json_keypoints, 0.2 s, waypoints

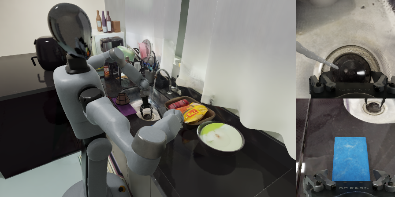R 332 -176 13, 4 59 -81, 100 -7 0, 92. L 503 239 -178, -6 -37 -93, -98 19 -1, 79. Camera -102 -878 758, 41 76 -51, 88 -48 0
{"right": {"points": [327.3, -246.4, 110.4, 276.4, -171.8, 13.7, 387.6, -179.8, 13.2]}, "left": {"points": [510.5, 283.2, -66.5, 454.2, 248.4, -178.1, 551.3, 229.7, -177.5]}}

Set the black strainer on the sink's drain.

{"right": {"points": [327.2, -246.4, 110.4, 292.2, -172.9, 13.6, 372.0, -178.8, 13.4]}, "left": {"points": [510.5, 283.2, -66.5, 448.1, 249.4, -178.2, 557.5, 228.3, -177.3]}}
